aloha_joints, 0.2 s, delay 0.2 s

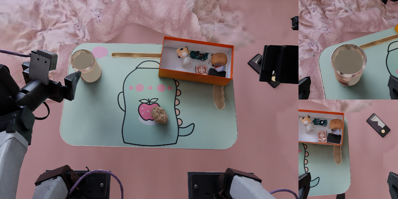R joints -14 75 91 -79 -3 -10, 273 -288 506, 46 -6 -88, -7 -100 3, 89. L joints 21 62 32 -9 35 24, 318 248 371, 80 -31 -51, -36 -93 1, 89. Camera 70 -5 920, 28 1 -96, 1 -100 -1
[0.368, 1.083, 0.564, -0.157, 0.617, 0.424, 0.99, -0.244, 1.303, 1.589, -1.378, -0.057, -0.169, 1.00]

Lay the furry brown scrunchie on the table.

[0.368, 1.083, 0.564, -0.157, 0.617, 0.424, 1.00, -0.245, 1.292, 1.588, -1.367, -0.094, -0.184, 1.00]
